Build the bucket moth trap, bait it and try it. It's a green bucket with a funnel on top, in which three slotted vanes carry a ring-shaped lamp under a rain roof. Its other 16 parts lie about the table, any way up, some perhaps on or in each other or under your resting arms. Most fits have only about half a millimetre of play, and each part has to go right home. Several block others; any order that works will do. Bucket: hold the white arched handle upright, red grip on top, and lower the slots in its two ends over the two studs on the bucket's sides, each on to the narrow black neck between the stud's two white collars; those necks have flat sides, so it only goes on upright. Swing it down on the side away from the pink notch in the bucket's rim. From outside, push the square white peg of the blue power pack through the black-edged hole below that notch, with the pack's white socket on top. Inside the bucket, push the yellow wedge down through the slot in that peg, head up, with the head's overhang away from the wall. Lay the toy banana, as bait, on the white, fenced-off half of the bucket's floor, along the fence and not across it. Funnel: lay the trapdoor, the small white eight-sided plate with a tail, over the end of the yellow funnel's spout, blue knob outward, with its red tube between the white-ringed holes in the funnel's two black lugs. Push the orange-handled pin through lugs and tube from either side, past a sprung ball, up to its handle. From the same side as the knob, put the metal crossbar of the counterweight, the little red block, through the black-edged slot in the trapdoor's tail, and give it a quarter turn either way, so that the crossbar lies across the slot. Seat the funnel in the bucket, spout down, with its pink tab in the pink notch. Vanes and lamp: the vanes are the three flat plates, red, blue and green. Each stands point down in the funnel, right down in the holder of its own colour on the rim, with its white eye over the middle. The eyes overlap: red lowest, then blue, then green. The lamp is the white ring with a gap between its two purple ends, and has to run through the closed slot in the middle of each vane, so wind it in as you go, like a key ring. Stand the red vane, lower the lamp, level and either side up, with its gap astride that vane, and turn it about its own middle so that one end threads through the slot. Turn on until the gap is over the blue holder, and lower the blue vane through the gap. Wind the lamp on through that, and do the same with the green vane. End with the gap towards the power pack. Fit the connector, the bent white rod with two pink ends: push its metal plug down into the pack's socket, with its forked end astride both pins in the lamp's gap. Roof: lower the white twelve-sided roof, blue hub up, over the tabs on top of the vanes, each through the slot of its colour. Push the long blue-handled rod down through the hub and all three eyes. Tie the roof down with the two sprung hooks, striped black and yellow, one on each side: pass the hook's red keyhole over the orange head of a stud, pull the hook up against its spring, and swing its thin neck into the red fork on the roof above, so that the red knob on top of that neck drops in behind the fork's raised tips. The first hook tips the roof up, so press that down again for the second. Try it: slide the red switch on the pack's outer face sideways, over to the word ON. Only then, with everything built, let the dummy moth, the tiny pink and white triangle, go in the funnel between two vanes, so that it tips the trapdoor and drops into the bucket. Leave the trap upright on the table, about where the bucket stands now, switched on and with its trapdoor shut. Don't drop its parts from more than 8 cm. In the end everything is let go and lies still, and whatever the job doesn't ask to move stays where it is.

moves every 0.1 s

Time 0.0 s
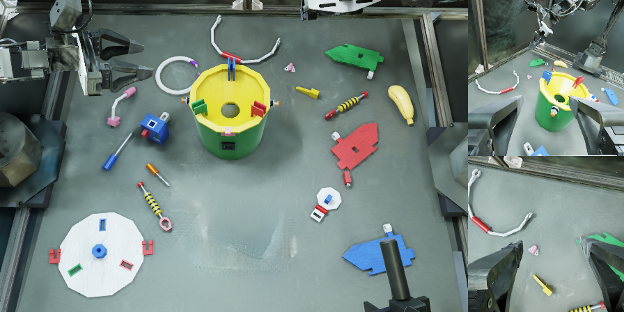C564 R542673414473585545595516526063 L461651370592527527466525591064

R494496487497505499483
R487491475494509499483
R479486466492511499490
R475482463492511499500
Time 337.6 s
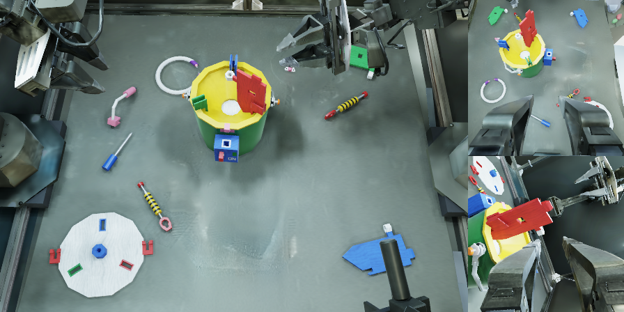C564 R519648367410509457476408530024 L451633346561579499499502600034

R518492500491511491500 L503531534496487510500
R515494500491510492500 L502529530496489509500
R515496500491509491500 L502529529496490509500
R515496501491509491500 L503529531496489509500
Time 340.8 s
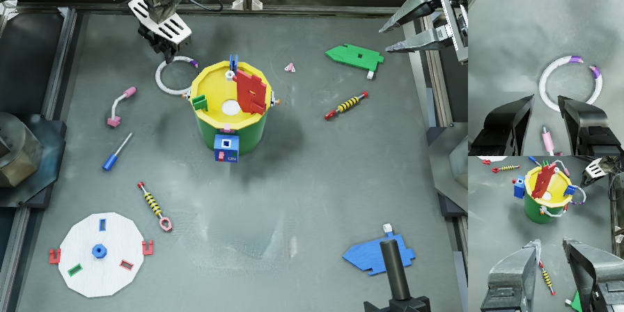C564 R556631361419559501482474595024 L459697406500600499428500569032

R500495505 L498500503
R498496506 L496498502
R497497506 L496496502
R497497506 L496496502
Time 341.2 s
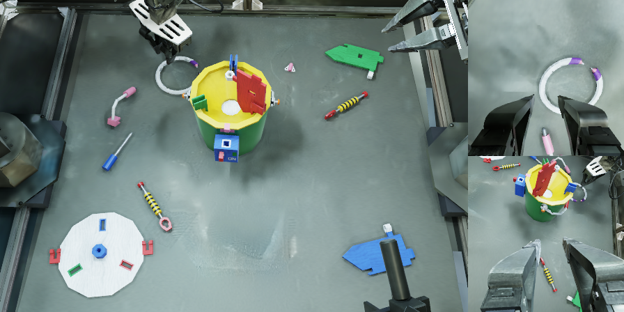C564 R557630360420560501482476595024 L459698407500600500428500569032

R496497506 L496496502
R496498506 L496496502
R497499505 L497496502
R498499503 L499495501
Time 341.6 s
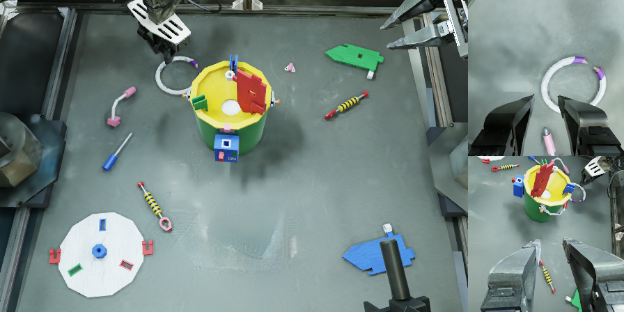C564 R557630361420560501482476595024 L458698407500600499427500569032

R499499502 L500495501
L500496500
hold
hold
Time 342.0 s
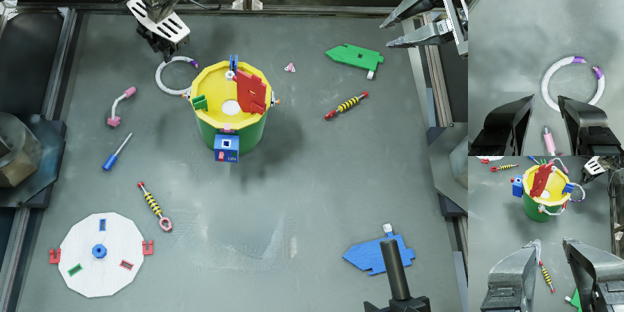C564 R557630362420561501483476595024 L458697407501600500427500569032

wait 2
L499507499500499501500
L500512501
L501515501
L499518499
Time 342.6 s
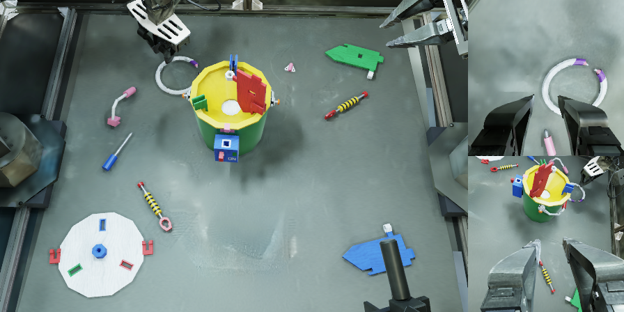C564 R556630362420560501483476595024 L458699408501600501427500568032

L499516499
L499516499
L500515498
L499514499
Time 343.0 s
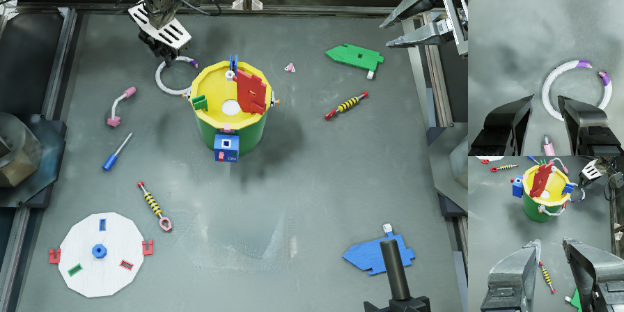C564 R556629362420560501483476595024 L458702408501600501427500568032

L499514498
L499512499
L499509498
L498507498
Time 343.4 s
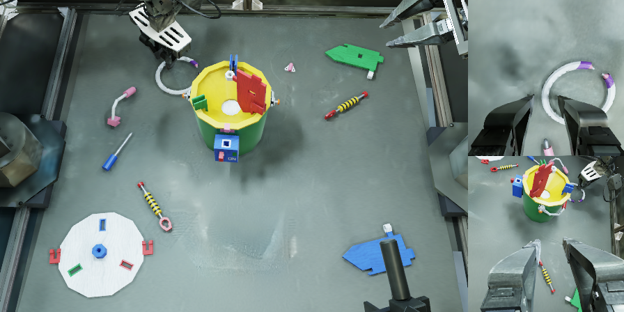C564 R556629362420560501483476595024 L458704408501600501427500568032

L499507498
L499506499
L499506499
L500504500
L500503499
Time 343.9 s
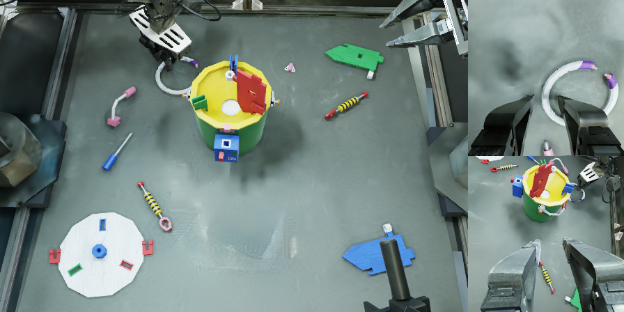C564 R556629362420560501483476595024 L458705407500600501427500568032

hold
hold
hold
L500501500499500500467
L501501499499500500467
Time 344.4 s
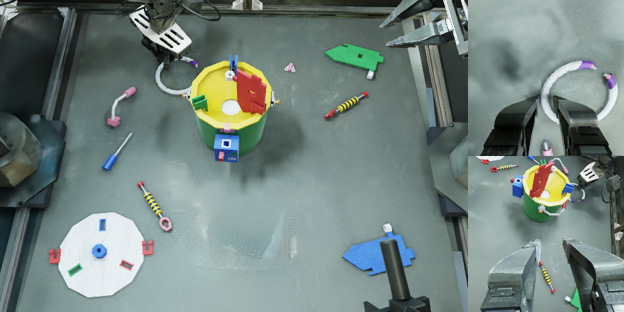C564 R556629362420560501483476595024 L458705407500600500427500568014

L500501500500500501481
L499501501500500501491
L499501501500501501491
L499501501500501501491
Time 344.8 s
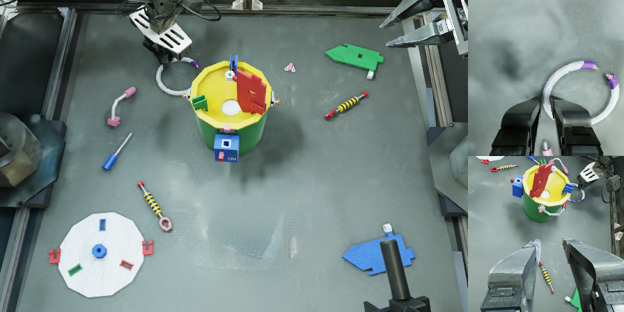C564 R556629362420560501483476595024 L458705407500600500426500568010

hold
hold
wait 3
R492500497498502507540
R485499495497505515540
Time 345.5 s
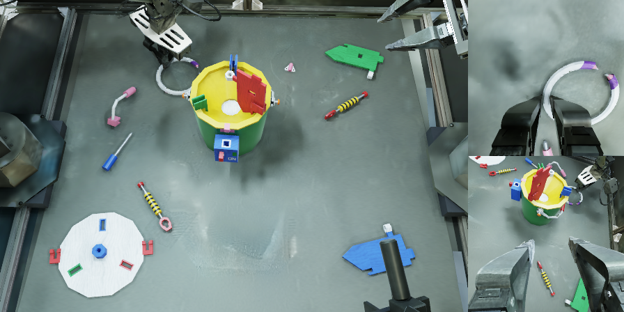C564 R555629362417556503486475596047 L458705407500600500426500568010

R480501491494507519526 L501486500
R478501489493506520507 L502471499
R485502491494503513500 L503472500
R488502493494504510500 L510464500502503497491
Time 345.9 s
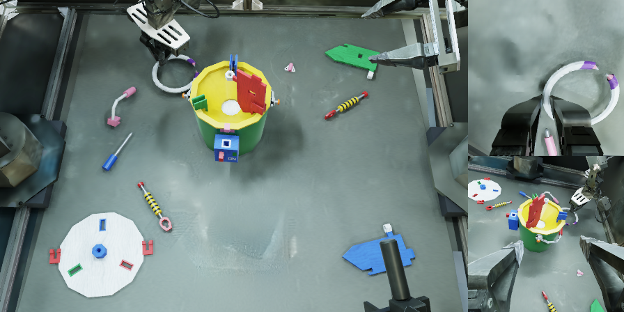C564 R548628360408538506497479598063 L456701406497600498427499568010

R487503493492504509500 L514458498502505497491
R484502491492504511500 L517450496502506496491
R489503493494502507500 L516460496502505496491
R489504493492503506500 L515462494501506497491
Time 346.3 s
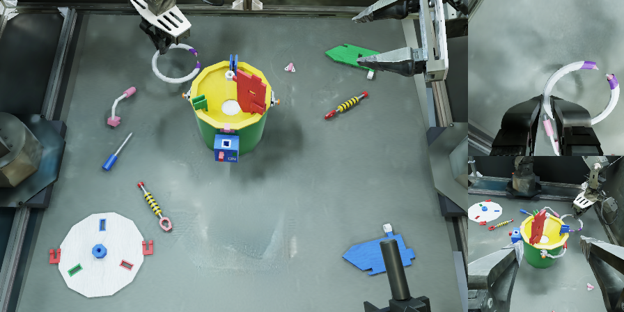C564 R544627358404528507503485599063 L459690405497600498430499571010

R485506494490504506500 L516458493501507497491
R481507491488505506500 L518451491502508496491
R487507493491503504500 L516460492502506496491
R486506492491504502500 L516461492502506496491
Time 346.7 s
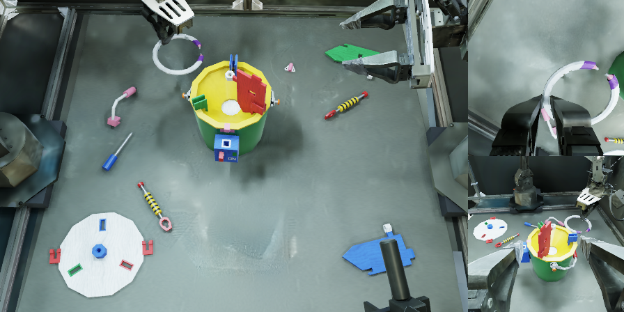C564 R539627356403520510510497599063 L462679403497600498435499576010

R484506493490506502500 L517456491501507497491
R479506489488506502500 L519451489501509496491
R486506491491504501500 L516460491501507496491
R486505492490505499500 L516461491502507496491
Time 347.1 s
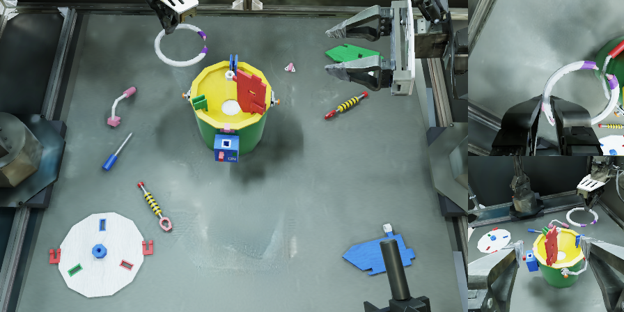C564 R533628354403519515517509598063 L466668400497600498442500581010

R484502493490507498500 L516457490502508497491
R480500490490508497500 L518450488502509496491
R486498491493505499500 L515460489501507496491
R487499492495505498500 L516462489501508496491
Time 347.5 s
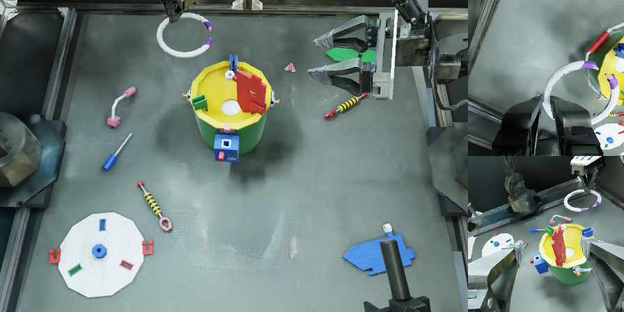C564 R527629352405524521526521594063 L470657398497600499448500586010

R485497494495507497500 L518458487501510497491
R483498491493508495500 L520454484501512497491
R488498491494505497500 L517467486501509498491
R489498493494506496500 L519470484500510498491
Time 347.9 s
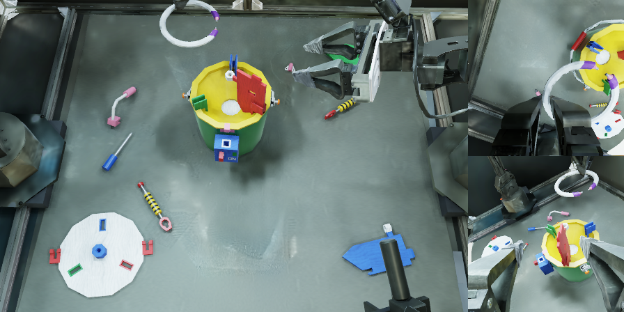C564 R523630351409531527536527589063 L474645394498600499458500591010

R487497493493508495500 L522469483500513498491
R485497491494508494500 L523467481500514497491
R483496490492510492500 L527473477500516497491
R482496491491512491500 L528479476500517497491
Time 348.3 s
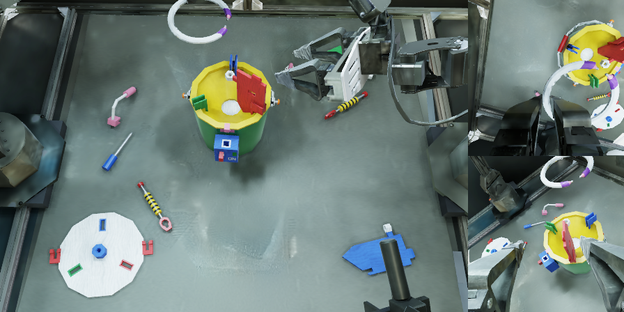C564 R518630350415541534548532582063 L480638390498600500470500595010

R481495490490513490500 L531491473500519498491
R482495490489513489500 L532499471500520498491
R488494492493508494500 L523500478500515498491
R490494493494507494500 L520502480499513497491
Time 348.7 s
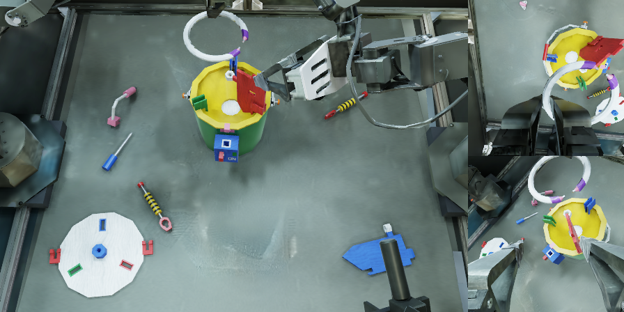C564 R511631348429557541566535567063 L490638382498600500492500600010

R490494494494507494500 L519501484500512497491
R490493494494507495500 L520502484500512497491
R493493495496504497500 L515499486500509497491
R492492494495504496500 L512500487500507497491
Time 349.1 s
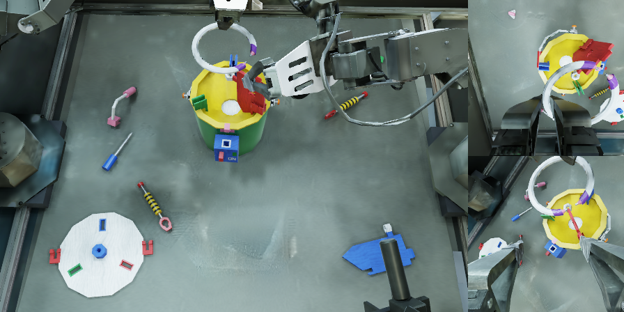C564 R509632346437565542574534558063 L494641378497600499502501600010

R491492493494506495500 L511500489500506496491
R490492494494506495500 L510501490500506497491
R494492496496504498500 L507500491499504498491
R495492497496503498500 L504500492499503498491
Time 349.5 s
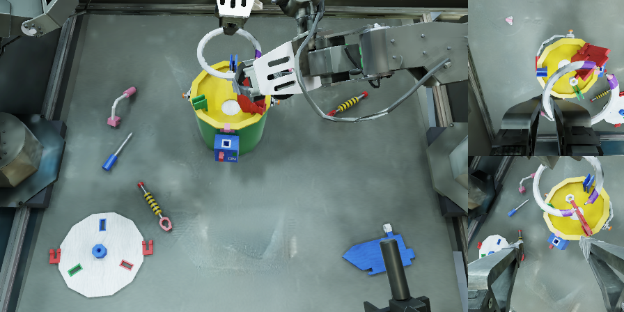C564 R505632344445574540581533549063 L497643377499600500507500600010

R494491498496503497500 L503499494500502498491
R493491498495504497500 L502499494500502498491
R493491500495505497500 L501498493499502498491
R495491501496504498500 L501497493499502498491
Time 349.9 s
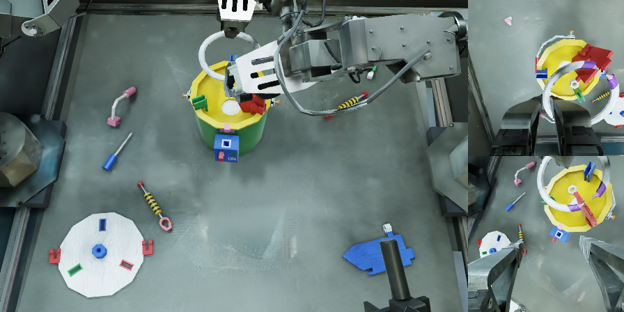C564 R503632342451579537584532543063 L498645377498600500507500600009

R497490502 L501496494500502498491
R499490503 L501494494500502498491
R500490504 L501493494500502498491
R501490505 L501493494500502498491
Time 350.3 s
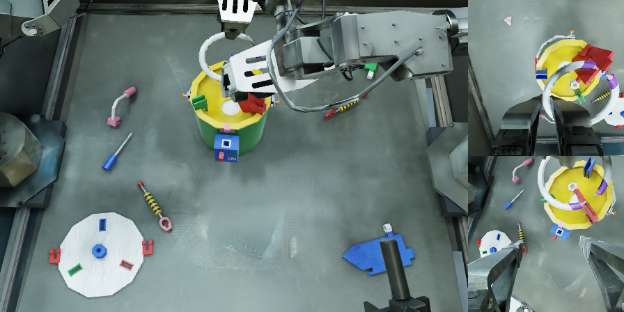C564 R502632342454581536586531541063 L498646377498600500507500600009

R501489504 L500492493500502497491
R501491504 L501492494500502497491
R501492503 L500493497
R501494501 L499495498
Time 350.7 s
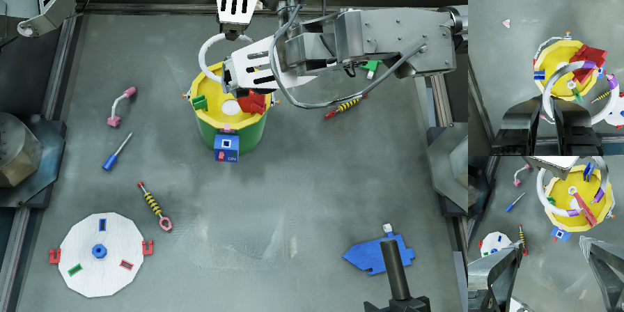C564 R502631343453580537585532541063 L498645376500600500509500600009

R500496500 L499497499
hold
hold
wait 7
L500503501
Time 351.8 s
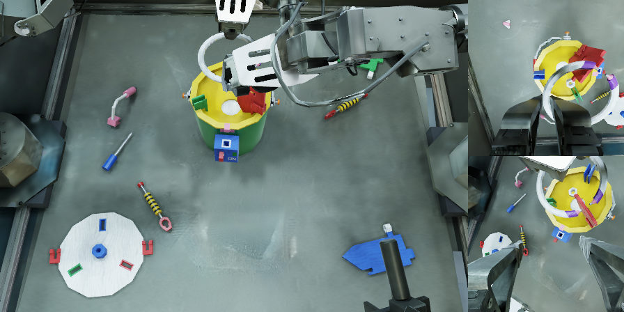C564 R502630343452580537585532541063 L498644375500600500509500600009

L500507500500499501491
L499509501
L499510501
L500513500
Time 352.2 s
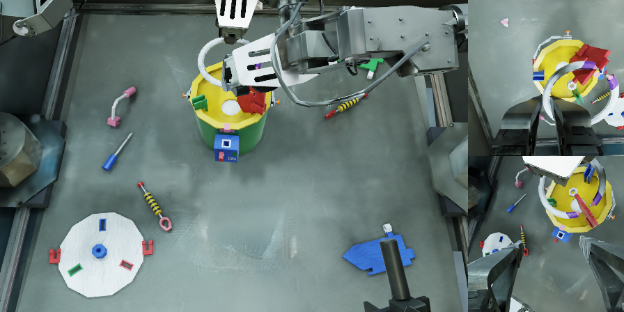C564 R502630343452580537585532541063 L497647375500600500509501600009

L500516501
L500517501
L500517500
L500517500
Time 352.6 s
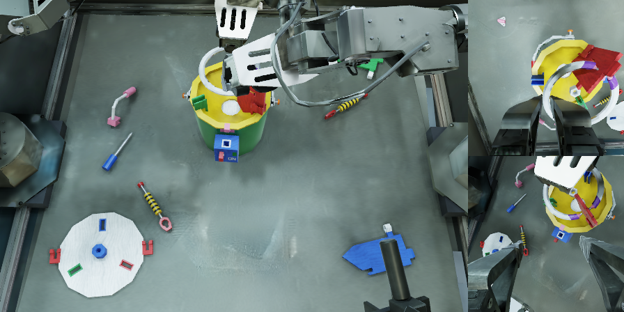C564 R502630343452580537585532541063 L497653375500600499509501600009

L500517500
L500512500
L500510501
L500508501
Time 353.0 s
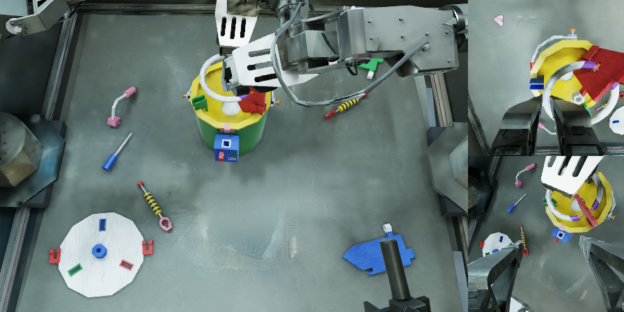C564 R502630343452580537585532541063 L497658375500600499509501600009

L500507501
L500506501
L500504501
L500504501
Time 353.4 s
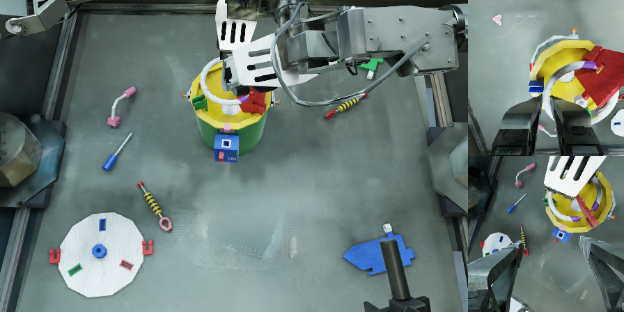C564 R502630343452580537585532541063 L497660375500600499509501600009

hold
hold
L498500501500495500491
L497499501500492500491
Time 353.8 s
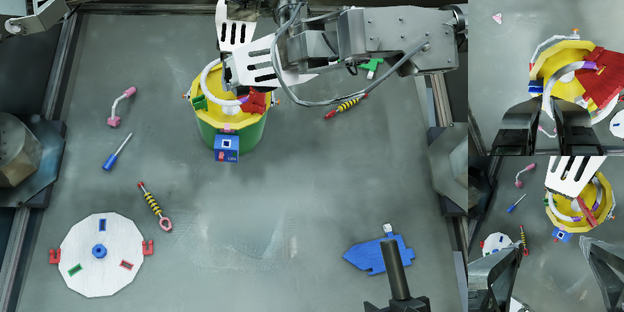C564 R502630343452580537585532541063 L497660375500600499506501600009

L496499501501490500491
L496500501500489500491
L496501501500491500491
L496501502500493500491
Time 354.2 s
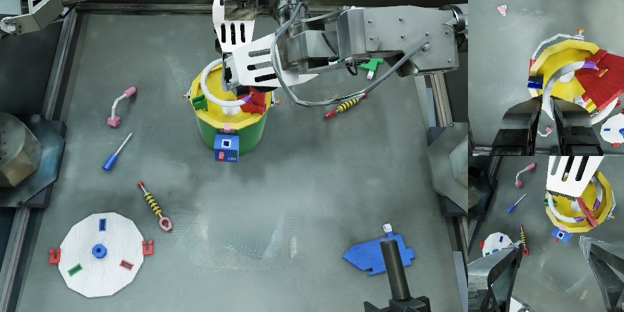C564 R502630343452580537585532541063 L496660375500600500495500600009

L497501502500495500491
L498500503500495500491
L498500503500496500491
L499500502500497500491
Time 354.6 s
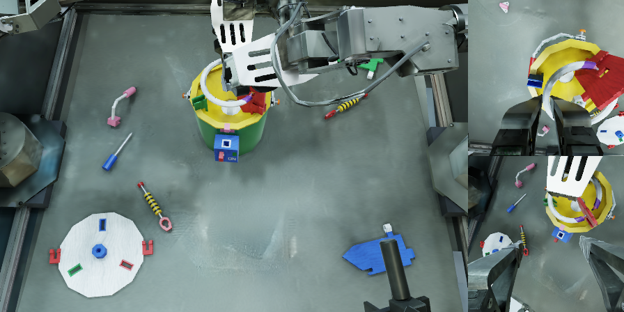C564 R502630343452580537585532541063 L495660375500600500491500600009

L499501504
L499501503
L499501503
L499500503
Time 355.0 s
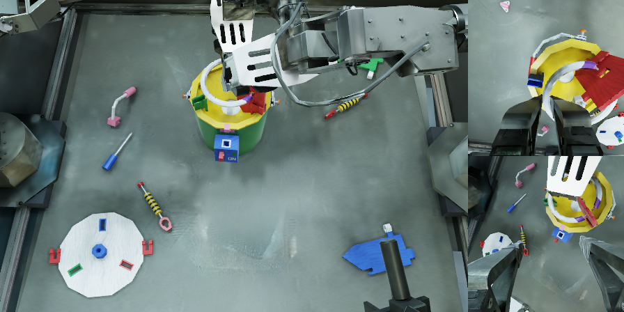C564 R502630343452580537585532541063 L495660375500600500490500599009

L499500502
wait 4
L500500500
L501500501
hold
L501500502
hold
L501500502
L502500500500499500491
L501500500
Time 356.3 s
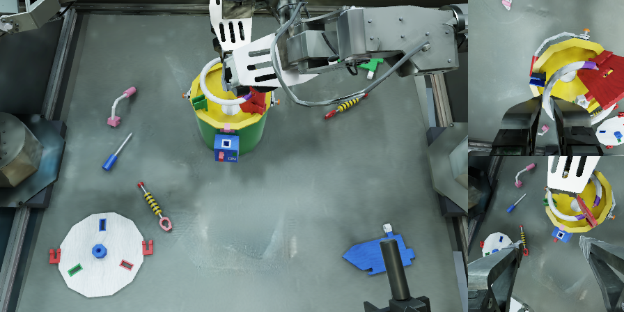C564 R502630343452580537585532541063 L495660375499600499488500599010

L500500500500497500491
L500500500500496499491
L500500500500496499491
L499500500500496500491
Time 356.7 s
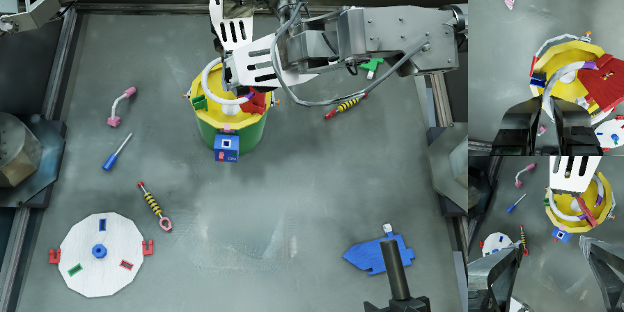C564 R502630343452580537585532541063 L495660376500600500484500599010

L498500499500496500491
L497500500500496500491
L497500499500496500491
L497500499500496500491
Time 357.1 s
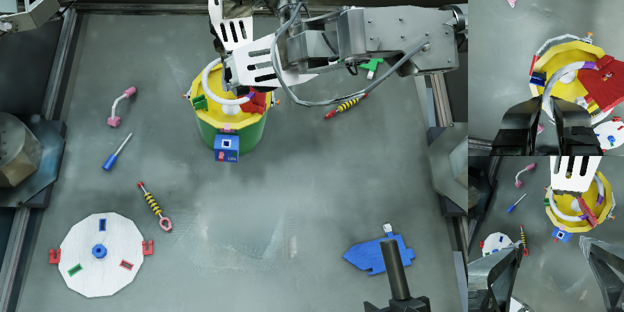C564 R502630343452580537585532541063 L495660375500600499480500598010

L496500500500496500491
L496500500500495500491
L497500500500495500491
L497500501500495500491
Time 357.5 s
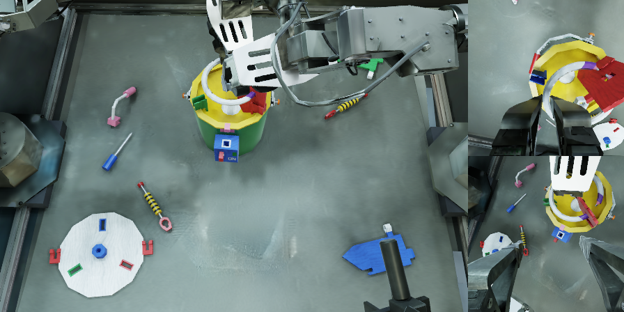C564 R502630343452580537585532541063 L494660375500600499475501597010

L496500500500496500491
L497500499500496500491
L496501499500496500491
L496501499500496500491
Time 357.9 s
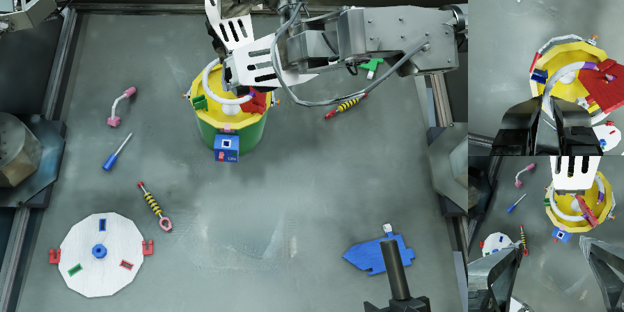C564 R502630343452580537585532541063 L494660375500600499471501596010

L496500499
L496501500
L497501500
L498501499
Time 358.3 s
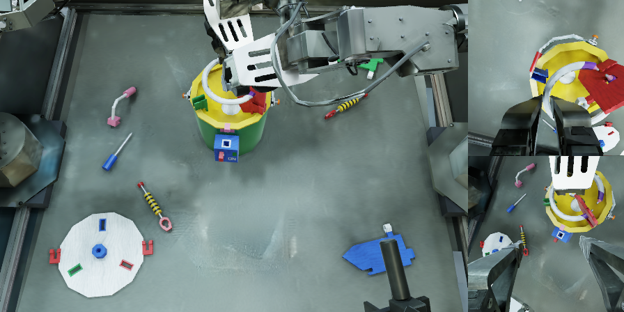C564 R502630343452580537585532541063 L493660375500600499469501595010

L497500499
L499501500
hold
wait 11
L499500499500497500491
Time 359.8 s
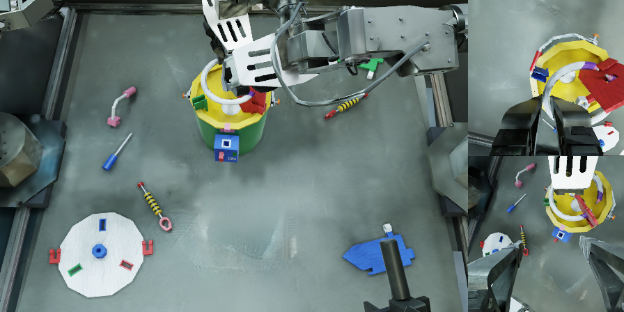C564 R502630343452580537585532541063 L493660375500600499468501595010

L498500499500494500491
L497500498500491500491
L496500498500489500491
L495500498500487500491
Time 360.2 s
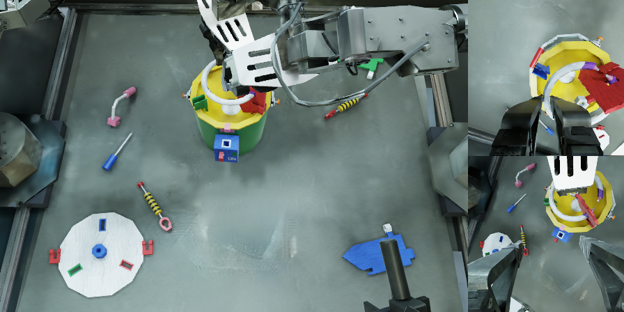C564 R502630343452580537585532541063 L492660374500600499457501590010

L494500497500486500491
L494500497500485500491
L494500496500485500491
L495500496500485500491
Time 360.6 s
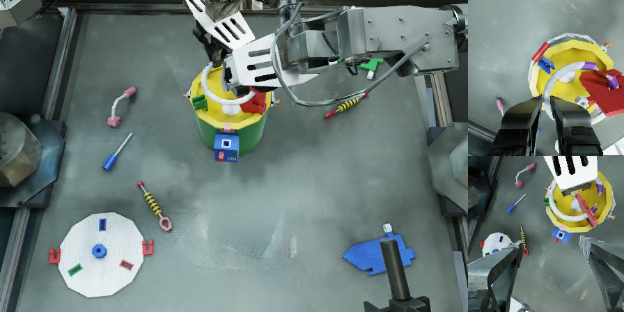C564 R502630343452580537585532541063 L490660373500600499440501580010

L495500495500486500491
L495500495501486500491
L496500494501486500491
L496500494501486500491
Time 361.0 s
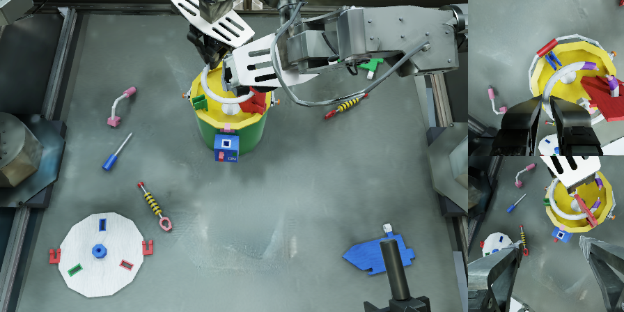C564 R502630343452580537585532541063 L488660373500600499425501566010

L496500492500486500491
L496499491500486500491
L497500492500486500491
L498501492501486500491
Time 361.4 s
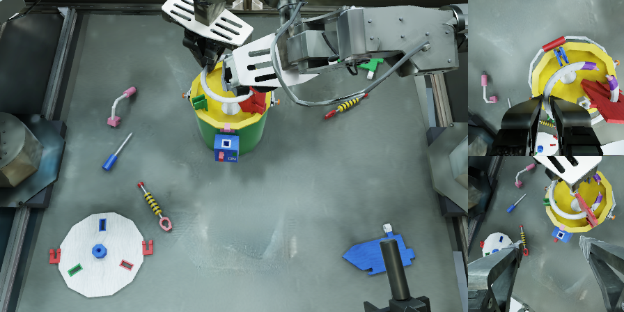C564 R502630343452580537585532541063 L486660371500600499413501550010

L498500491501486500491
L498500491501486500491
L498500491501487500491
L498501491500487500491
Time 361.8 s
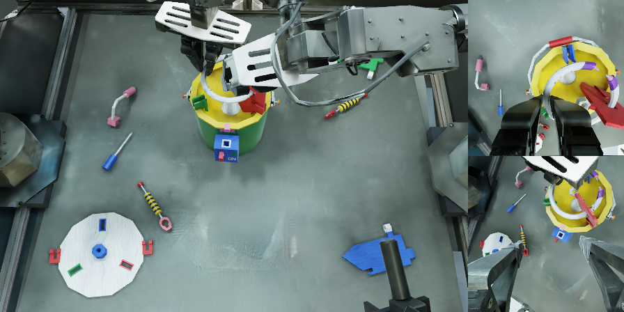C564 R502630343452580537585532541063 L485660369500600499405501531010

L499501490500486500491
L499500490500486500491
L500500490501486500491
L500500490501487500491
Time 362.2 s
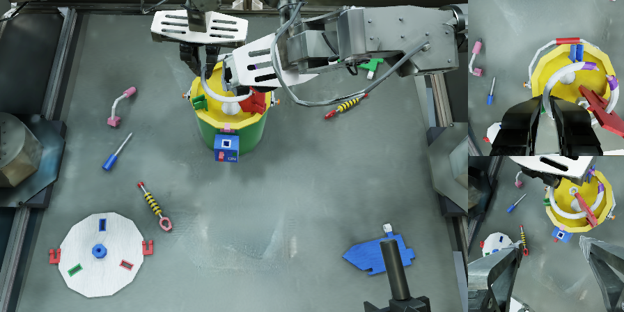C564 R502630343452580537585532541063 L484660366501600499401501511010

L500501490500487501491
L501501490500486501491
L500502489500486501491
L501501490501486500491
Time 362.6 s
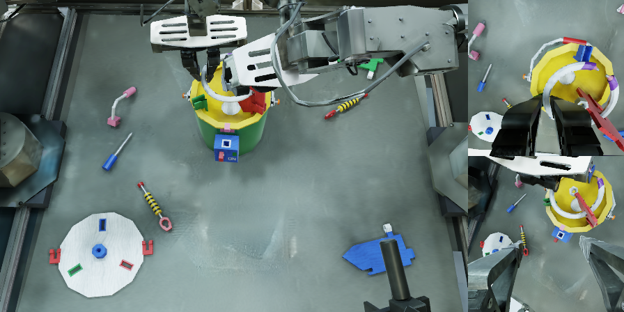C564 R502630343452580537585532541063 L484660364501600499400501494010

L501501489501487501491
L502501490501487501491
L501502490500487501491
L502502490500487501491
